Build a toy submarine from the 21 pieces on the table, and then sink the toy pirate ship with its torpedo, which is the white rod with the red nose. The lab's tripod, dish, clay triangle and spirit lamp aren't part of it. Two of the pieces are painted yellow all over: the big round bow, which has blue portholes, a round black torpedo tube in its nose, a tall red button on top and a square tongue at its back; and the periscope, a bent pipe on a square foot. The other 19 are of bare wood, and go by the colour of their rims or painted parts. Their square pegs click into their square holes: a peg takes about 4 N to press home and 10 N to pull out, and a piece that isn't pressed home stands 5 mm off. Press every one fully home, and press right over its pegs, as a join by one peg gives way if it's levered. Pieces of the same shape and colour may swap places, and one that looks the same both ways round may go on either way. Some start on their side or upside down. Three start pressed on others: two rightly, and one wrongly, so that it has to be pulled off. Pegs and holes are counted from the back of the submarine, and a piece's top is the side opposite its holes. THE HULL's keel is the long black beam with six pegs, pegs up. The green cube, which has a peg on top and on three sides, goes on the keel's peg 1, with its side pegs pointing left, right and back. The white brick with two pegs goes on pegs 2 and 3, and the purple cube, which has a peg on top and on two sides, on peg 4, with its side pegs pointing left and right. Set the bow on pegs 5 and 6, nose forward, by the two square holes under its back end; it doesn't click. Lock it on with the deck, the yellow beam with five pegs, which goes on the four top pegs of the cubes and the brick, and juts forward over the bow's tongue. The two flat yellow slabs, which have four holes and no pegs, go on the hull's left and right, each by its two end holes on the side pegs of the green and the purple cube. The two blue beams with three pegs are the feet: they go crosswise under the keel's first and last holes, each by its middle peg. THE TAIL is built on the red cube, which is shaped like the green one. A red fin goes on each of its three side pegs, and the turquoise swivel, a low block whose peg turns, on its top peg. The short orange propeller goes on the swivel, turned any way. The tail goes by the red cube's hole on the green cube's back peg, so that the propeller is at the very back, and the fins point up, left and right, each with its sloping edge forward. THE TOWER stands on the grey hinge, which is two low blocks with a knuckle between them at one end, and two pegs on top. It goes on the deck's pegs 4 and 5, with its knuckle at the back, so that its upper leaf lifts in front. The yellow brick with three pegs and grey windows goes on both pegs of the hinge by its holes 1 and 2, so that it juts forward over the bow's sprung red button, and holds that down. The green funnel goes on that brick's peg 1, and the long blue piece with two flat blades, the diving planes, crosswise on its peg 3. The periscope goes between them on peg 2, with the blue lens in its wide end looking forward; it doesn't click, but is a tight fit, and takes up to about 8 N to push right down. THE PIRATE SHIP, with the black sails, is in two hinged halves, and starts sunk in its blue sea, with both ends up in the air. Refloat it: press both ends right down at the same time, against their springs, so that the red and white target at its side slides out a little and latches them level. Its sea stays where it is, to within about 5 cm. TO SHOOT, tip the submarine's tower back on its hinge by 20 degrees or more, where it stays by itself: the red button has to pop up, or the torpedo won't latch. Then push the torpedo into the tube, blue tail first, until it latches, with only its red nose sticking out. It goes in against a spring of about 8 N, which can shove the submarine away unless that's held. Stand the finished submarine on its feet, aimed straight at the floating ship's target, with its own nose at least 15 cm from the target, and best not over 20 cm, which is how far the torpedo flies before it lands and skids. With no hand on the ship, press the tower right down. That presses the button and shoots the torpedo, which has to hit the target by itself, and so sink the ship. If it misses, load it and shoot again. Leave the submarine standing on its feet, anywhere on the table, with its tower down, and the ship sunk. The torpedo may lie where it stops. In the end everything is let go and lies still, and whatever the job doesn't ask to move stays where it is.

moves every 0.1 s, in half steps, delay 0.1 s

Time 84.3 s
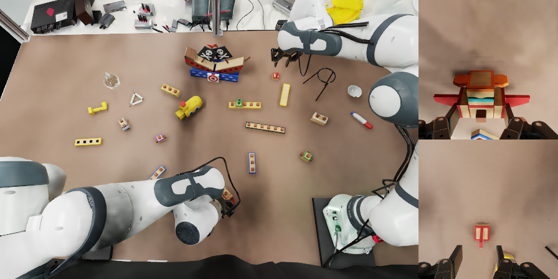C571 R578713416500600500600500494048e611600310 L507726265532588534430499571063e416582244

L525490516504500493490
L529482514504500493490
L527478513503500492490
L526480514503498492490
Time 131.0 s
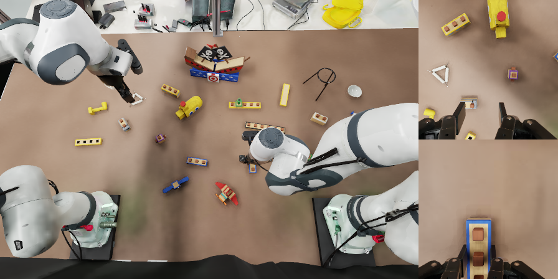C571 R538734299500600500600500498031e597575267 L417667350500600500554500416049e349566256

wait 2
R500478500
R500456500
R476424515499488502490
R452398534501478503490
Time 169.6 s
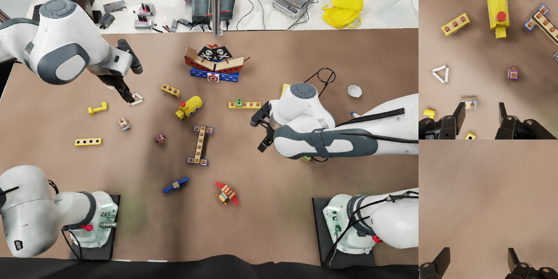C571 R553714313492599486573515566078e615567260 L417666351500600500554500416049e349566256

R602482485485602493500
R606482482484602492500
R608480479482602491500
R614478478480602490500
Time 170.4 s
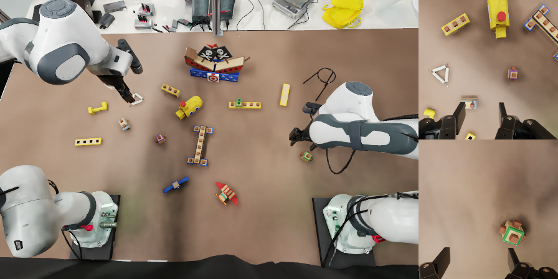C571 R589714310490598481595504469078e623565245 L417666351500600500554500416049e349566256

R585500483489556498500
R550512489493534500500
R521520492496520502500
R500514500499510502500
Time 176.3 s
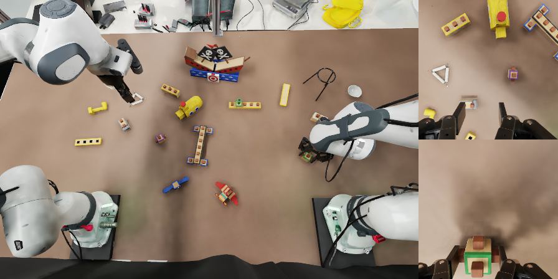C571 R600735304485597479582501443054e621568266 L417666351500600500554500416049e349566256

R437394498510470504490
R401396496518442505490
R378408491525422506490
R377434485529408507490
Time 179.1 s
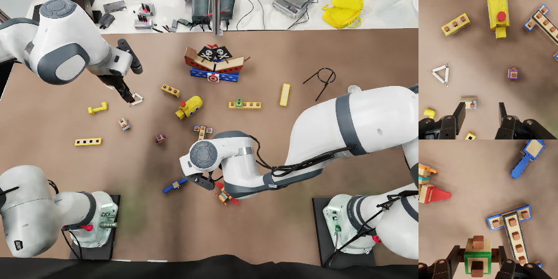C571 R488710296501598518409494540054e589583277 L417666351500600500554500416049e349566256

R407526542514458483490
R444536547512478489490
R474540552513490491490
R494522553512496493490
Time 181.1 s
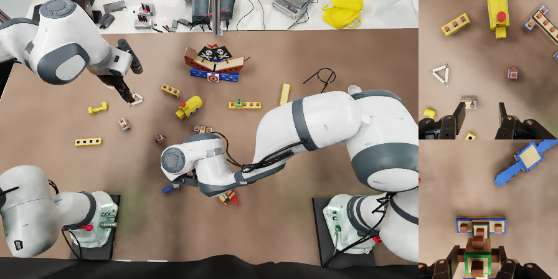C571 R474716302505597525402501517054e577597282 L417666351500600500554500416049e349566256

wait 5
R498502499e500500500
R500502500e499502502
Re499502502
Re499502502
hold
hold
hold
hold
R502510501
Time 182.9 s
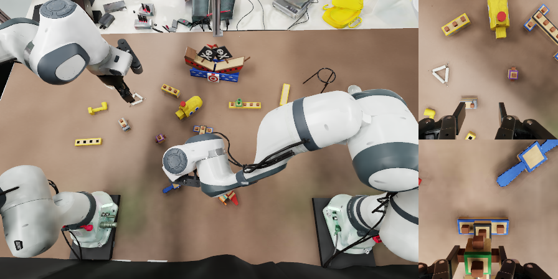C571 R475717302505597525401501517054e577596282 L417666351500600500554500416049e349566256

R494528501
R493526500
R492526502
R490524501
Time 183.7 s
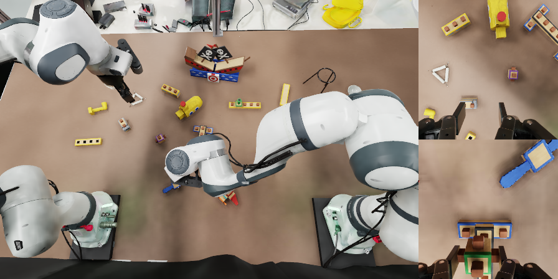C571 R476720301505597525401501517054e577597283 L417666351500600500554500416049e349566256

R490518501
R490516501
R490514501
R490512501
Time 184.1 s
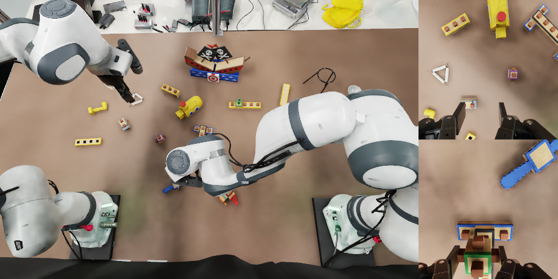C571 R476722301505597525401501517054e576598283 L417666351500600500554500416049e349566256

R488510500
R488508500
R490504501
R491504504
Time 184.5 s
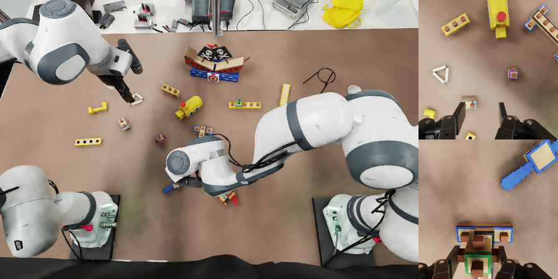C571 R476723301505597525401501517054e576599283 L417666351500600500554500416049e349566256

R491504504
R492504502
R493504500
R494504501
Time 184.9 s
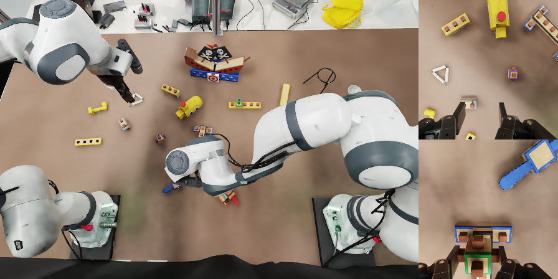C571 R475723301505597525401501517054e575599283 L417666351500600500554500416049e349566256

R494504501
R497504501
R497504501
R500506500
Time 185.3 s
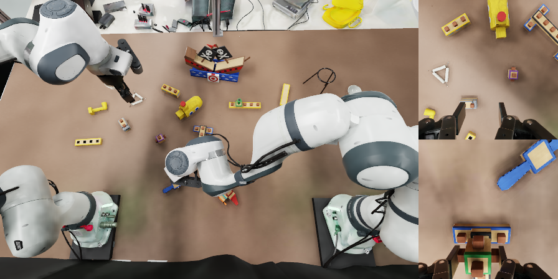C571 R475724302505597525401500517054e575600283 L417666351500600500554500416049e349566256

R501508498
R503510499
R503510499
R503510499
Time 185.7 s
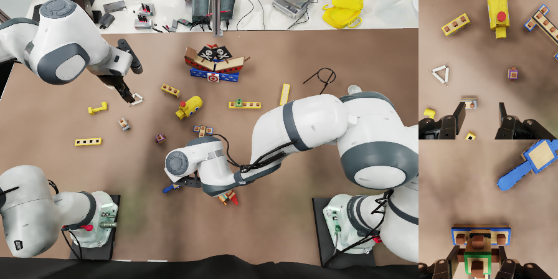C571 R475725302505597525401501517054e574600283 L417666351500600500554500416049e349566256

R501510498
R504514498498500499490
R504518498
R504524498
R507528497
R507530497497500498490
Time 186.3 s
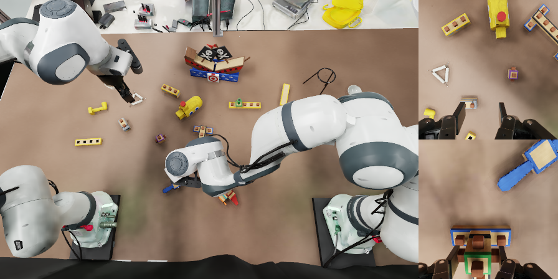C571 R475726302505597525401501517054e574601283 L417666351500600500554500416049e349566256

R508532495
R508534495
R508538495495500497490
R510542495495500497490
R510548495493500496490
R510548495494500494490
R510548495495500492490
R510548495493500493490
R510548495488500492490
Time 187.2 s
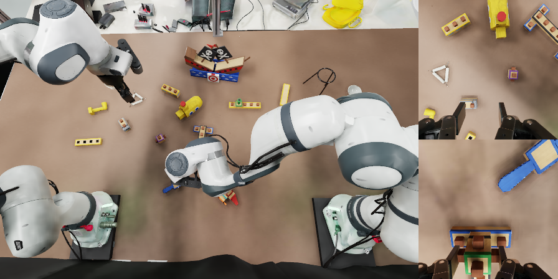C571 R475726302506597525401501517054e574601283 L417666351500600500554500416049e349566256

R510548495488500497490
R510548495487500501490
R510548495492500502490
R510548495494500501490
R510548495493500500490
R510548495492500497490
R510548495492500497490
R510548495492500497490
R510548495492500497490
R510548495492500497490
R510548495492500497490
R510548495492500497490
R510548495492500497490
R510548495492500497490
R508536495494500498490
R504522498497500498490
R503510499498500499490
R500498500
R500498500500500500518
R500498500500500500518
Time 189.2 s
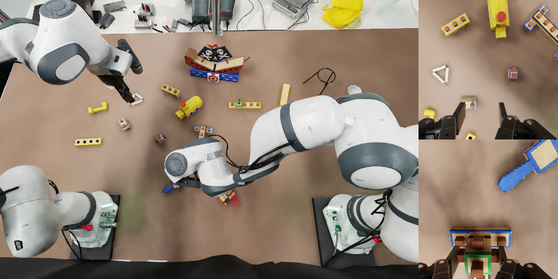C571 R475726302506597526402502517054e574601283 L417666351500600500554500416049e349566256

R501500498500500500518
R503498499500500500513
hold
hold
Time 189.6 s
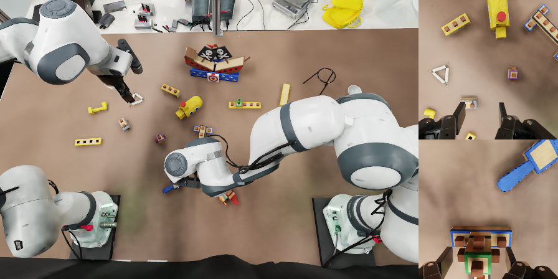C571 R475726302506597526402501517072e574601283 L417666351500600500554500416049e349566256

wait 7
R500478496
R501456491
R515418488500502500484
R531384484500506500484
R590390503496520502484
R646410520495530504500
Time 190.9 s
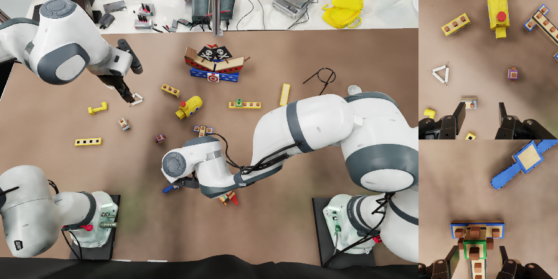C571 R473720301504596527402499518056e575598282 L417666351500600500554500416049e349566256

R692446542494542506500
R712476550494550510500
R715492550491558513500
R711496545491564513500
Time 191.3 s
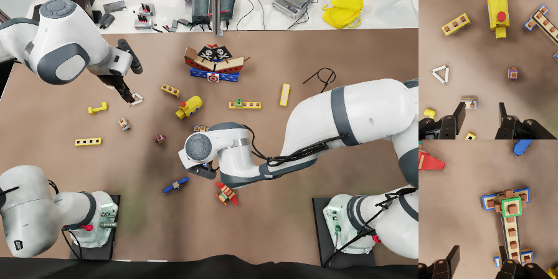C571 R494709309505597523408495538055e592583279 L417666351500600500554500416049e349566256

R704494540492568516500
R697490541493572515500
R693488543495576516500
R691486546495578516500
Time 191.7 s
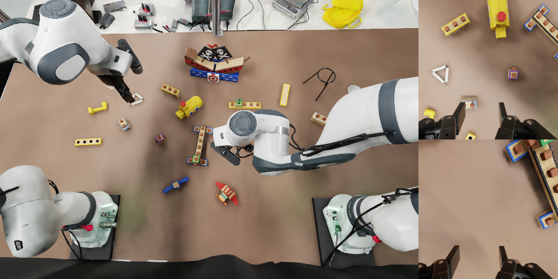C571 R523711318504599516427492567055e606573272 L417666351500600500554500416049e349566256

R689486550496580514500
R688488551496582514500
R685488552497580512500
R681490551497580512500
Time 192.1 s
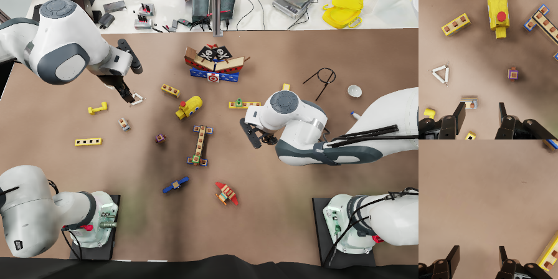C571 R550711327504599511461492592055e614568263 L417666351500600500554500416049e349566256

R678490552495576511500
R676492551494576510500
R674492552494572510500
R671494552495568508500
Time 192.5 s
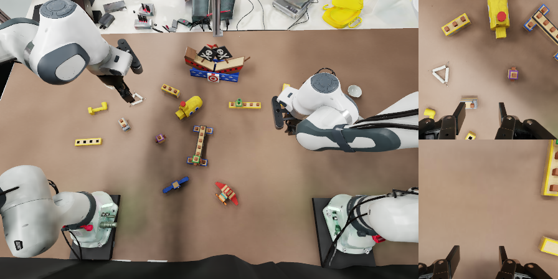C571 R577711336503600506501494600055e620566258 L417666351500600500554500416049e349566256

R667494550493562507500
R662496547494558506500
R647498542492548505500
R630502538492540505500
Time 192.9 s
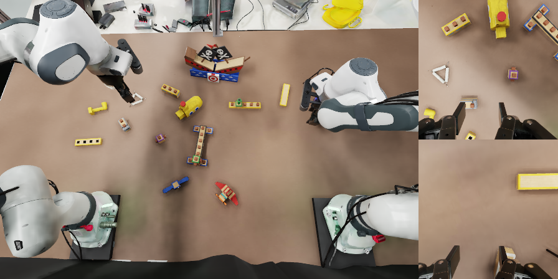C571 R601711344502600504530496595055e624566259 L417666351500600500554500416049e349566256

R601510531492530505500
R579522532492522505500
R545536522492512505500
R519546515492504505500
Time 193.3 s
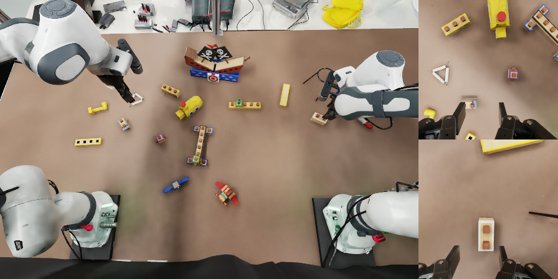C571 R621711350501600503549497587055e628566262 L417666351500600500554500416049e349566256

R502538511495498504500
R498528511
R498514511
R501506510
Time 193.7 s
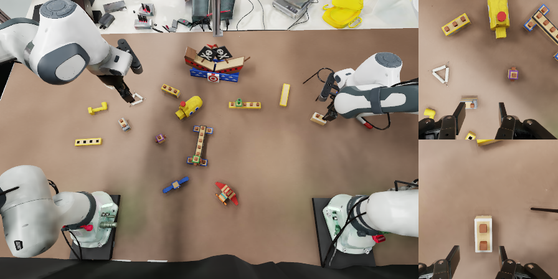C571 R623716350501600500551500586055e629567267 L417666351500600500554500416049e349566256

R501502510
R501502510
R500504507
R501504506
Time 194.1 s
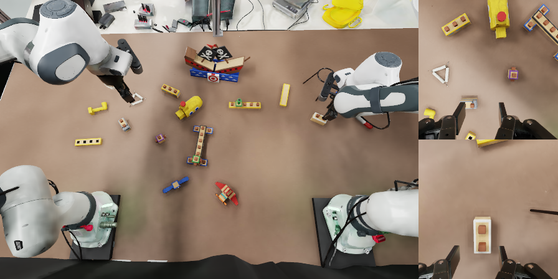C571 R623716351500600500549499587055e629568268 L417666351500600500554500416049e349566256

R501506503
R499504502
hold
hold
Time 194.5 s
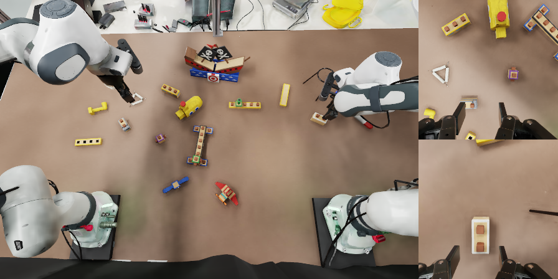C571 R623717351500600500549500587055e629568269 L417666351500600500554500416049e349566256

hold
hold
hold
hold
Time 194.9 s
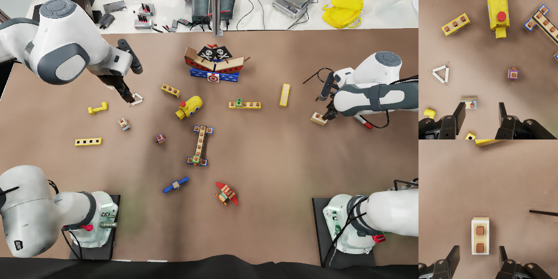C571 R623717351500600500549500587055e629568269 L417666351500600500554500416049e349566256

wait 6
R501510498
R499524497
R499536497
R500546496
R500552496
R502552497
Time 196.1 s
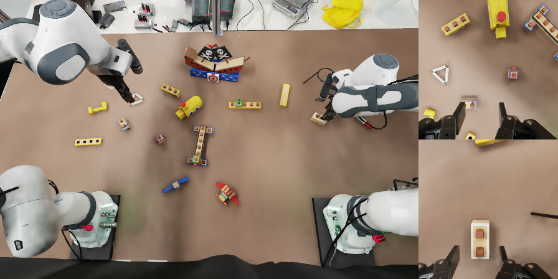C571 R622720352499600501549500587055e629569272 L417666351500600500554500416049e349566256

R502548497
R504544498
R506540499
R507538500
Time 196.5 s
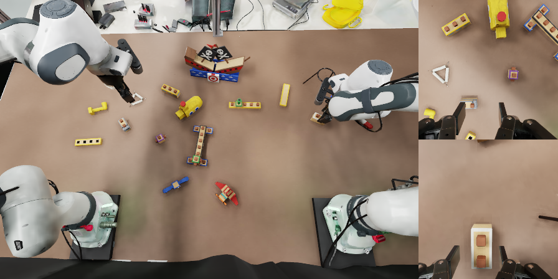C571 R622726351498600500549501587055e630571277 L417666351500600500554500416049e349566256

R509536501
R508534503
R508526503
R505524503
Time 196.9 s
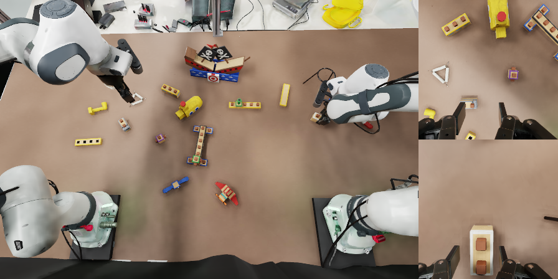C571 R622730351498600500549501587055e630573281 L417666351500600500554500416049e349566256

R504524505
R504524505
R504524505
R505522503
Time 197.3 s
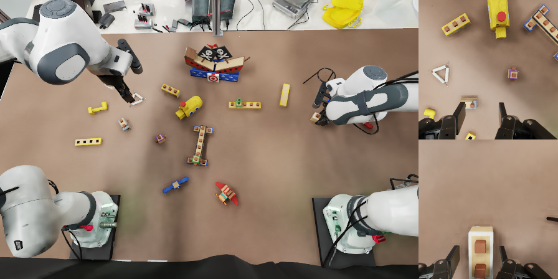C571 R622732351498600500549501587055e631574283 L417666351500600500554500416049e349566256

R503518502
R502514504
R502512504
R502510504
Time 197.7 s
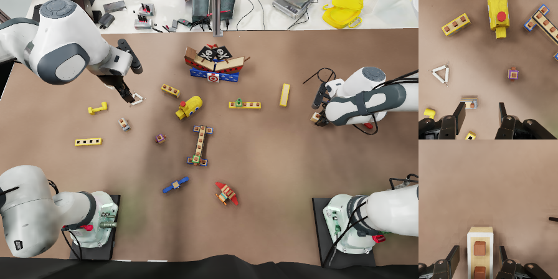C571 R622733351498600500549501587055e631574284 L417666351500600500554500416049e349566256

R503510502
R503510502500502496460
R501508503499500497460
R499504502498500499460
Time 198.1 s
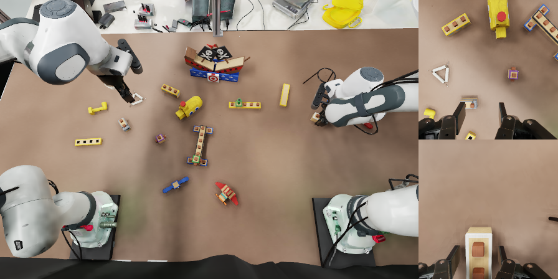C571 R622734351499600500549500587046e630575285 L417666351500600500554500416049e349566256

R499500502500500500462
R500500500500500500468
R501500498500500500468
R501500498500500500468
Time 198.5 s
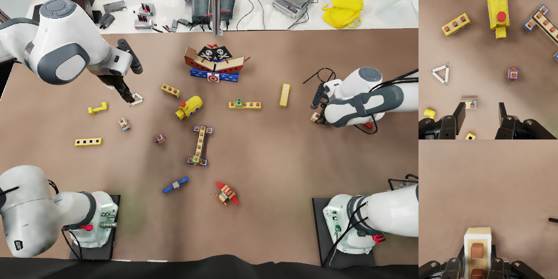C571 R622734351500600500549500587032e630575285 L417666351500600500554500416049e349566256

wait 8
R501476498
R501454498
R470424491500494500490
R440396483498486499490
R388394467500472500490
R351406455500460500490
R325430440499448502490
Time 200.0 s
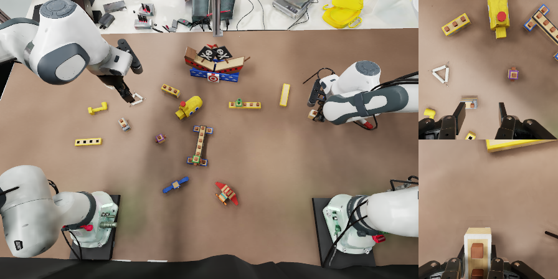C571 R613725351501600500541499591032e628572278 L417666351500600500554500416049e349566256

R316450432497442501490
R317464433496434502490
R324468437496428502490
R328468447497422501490
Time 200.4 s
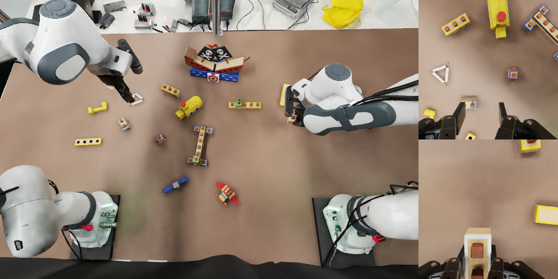C571 R585719343501600501512499599032e621569271 L417666351500600500554500416049e349566256

R326466453497418501490
R322468455496414500490
R320474459497412498490
R319482460497410498490
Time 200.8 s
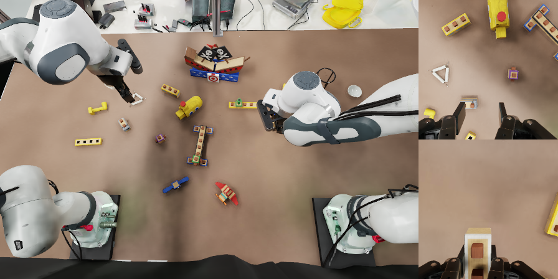C571 R558715335500600502472498596032e616570270 L417666351500600500554500416049e349566256

R316486461495410497490
R316488461494412498490
R312488463492414497490
R311486462494418498490
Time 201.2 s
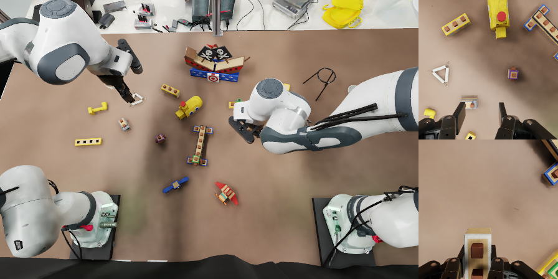C571 R535712329500600503437498578032e610572274 L417666351500600500554500416049e349566256

R310486464495420497490
R311486462495426497490
R312486460495432497490
R325490462493444496490
